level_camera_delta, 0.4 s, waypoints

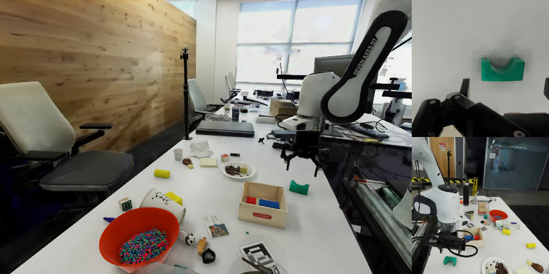R 348 355 637, 0 100 -1, 86 -1 -51, 88. Camera 430, 0 33 94, 100 -1 0

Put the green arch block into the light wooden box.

R502544499500501500501
